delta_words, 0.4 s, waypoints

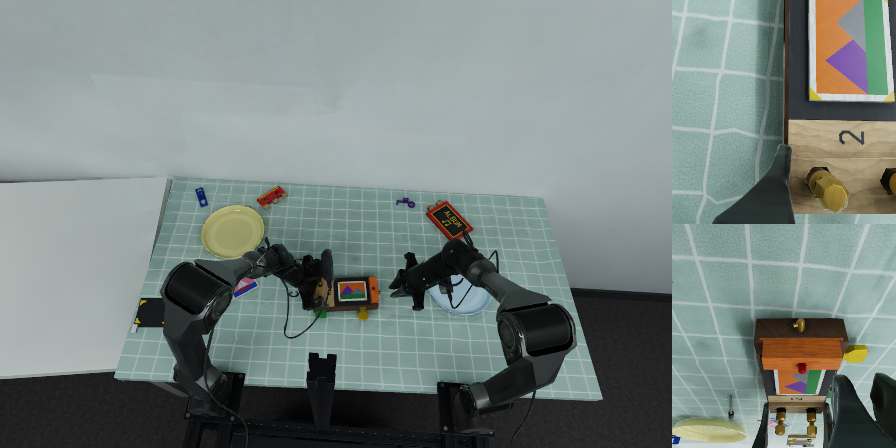R 177 929 379, -50 87 -3, 5 0 -100, 16. L -8 979 398, 51 86 2, 5 -1 -100, 79. Camera 1025, 2 85 53, 100 -3 0

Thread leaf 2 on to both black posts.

R right 0 tipaway 0 open 1 L away 1 open 15
